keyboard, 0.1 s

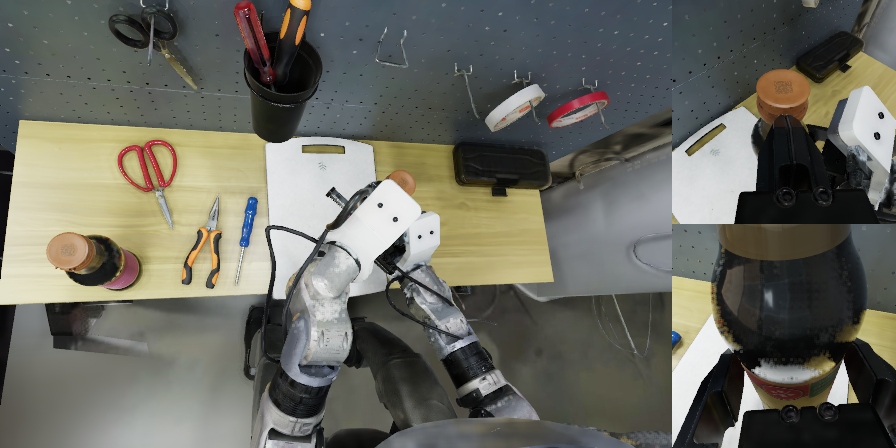R 216 606 164, -37 35 86, 92 0 40, 63. L 194 473 141, 61 40 68, 75 -2 -66, 0. Camera 716, 25 95 21, 97 -25 0

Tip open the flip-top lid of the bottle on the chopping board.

R> x41 L> d3 r6 w3
